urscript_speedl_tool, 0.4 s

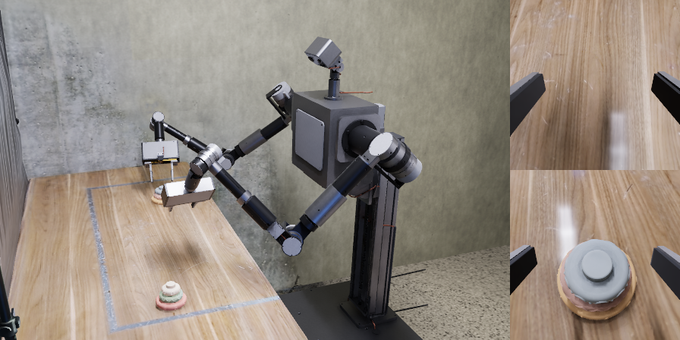R -380 756 1965, 13 71 -70, -98 1 -17, 74. L -242 699 1557, -28 71 65, 92 0 40, 71. Base. Head 0 46. Camera 849, 0 34 94, 100 0 0

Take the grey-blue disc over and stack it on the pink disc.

speedl(in_tool([0.065, 0.005, -0.106, -0.02, 0.00, -0.02]), a=5) # right
rq_move(30) # right
speedl(in_tool([0.000, 0.000, 0.000, 0.00, 0.00, 0.00]), a=5) # left
rq_move(38) # left
set_base([0.000, 0.000, 0.000])
set_head([0.00, 0.00])
